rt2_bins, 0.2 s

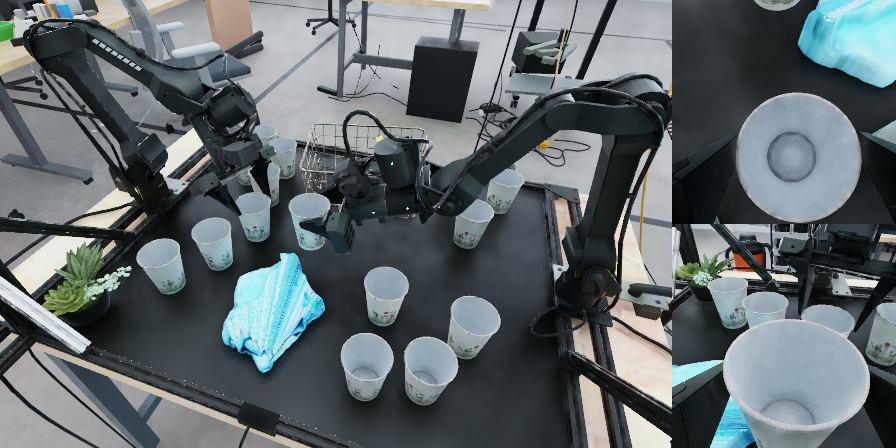R -57 30 142, -11 94 -33, 99 12 1, 72. L -15 181 95, -23 -55 -80, -93 36 2, 75. Camera -550 -184 593, 70 24 -67, 32 -95 0

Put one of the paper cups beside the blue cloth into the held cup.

0 128 128 128 128 128 128 32 128 126 156 129 128 137 26
